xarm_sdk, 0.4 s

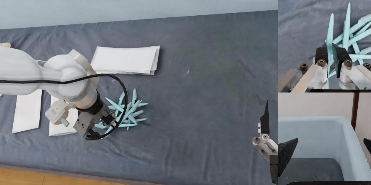R 373 -273 373, 100 3 3, 3 -100 -3, 97. L 419 175 79, -1 -2 -100, 57 82 -2, 9. Camera 149 -199 858, 41 34 -84, 16 -94 -30
right.set_servo_cartesian([372.8, -272.9, 373.3, -49.1, -87.5, -129.4])
right.set_gripper_position(850)
left.set_servo_cartesian([418.9, 175.0, 78.6, -178.8, 0.4, 145.1])
left.set_gripper_position(78)

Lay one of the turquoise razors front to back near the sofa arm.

left.set_servo_cartesian([421.3, 109.1, 122.1, -171.9, 2.4, 162.2])
left.set_gripper_position(0)
